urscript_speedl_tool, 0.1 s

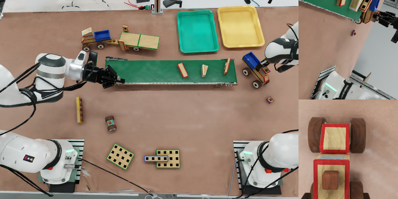R 593 911 482, 0 100 -1, -87 0 -48, 53. L -157 753 341, 94 32 -12, 34 -85 40, 0. Camera 1024, -4 95 31, 100 4 0

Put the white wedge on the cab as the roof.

speedl(in_tool([0.000, 0.000, 0.000, 0.00, 0.00, 0.00]), a=5) # right
rq_move(102) # right
speedl(in_tool([0.000, 0.000, 0.000, 0.00, 0.00, 0.00]), a=5) # left
rq_move(255) # left
